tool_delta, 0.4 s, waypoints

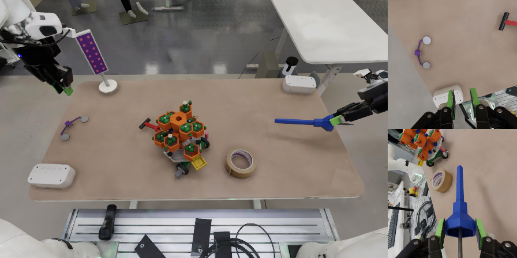R 458 567 413, -81 58 -11, 36 64 68, 51. L -403 438 446, 0 100 0, 96 0 -27, 28. Camera 721, -2 83 56, 100 2 0

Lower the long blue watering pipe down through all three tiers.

R576418552485498546460 L500500500500500500501
